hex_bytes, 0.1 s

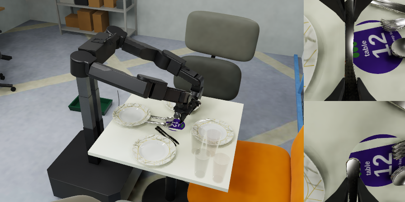R 187 1148 1475, 0 100 0, -87 0 50, 12. L 234 1161 1561, -35 70 -62, -87 0 50, 14. Camera 1221, 0 56 83, 100 0 0

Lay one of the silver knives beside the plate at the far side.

7FF805803800800800FFF7F480B80D800800800FFF
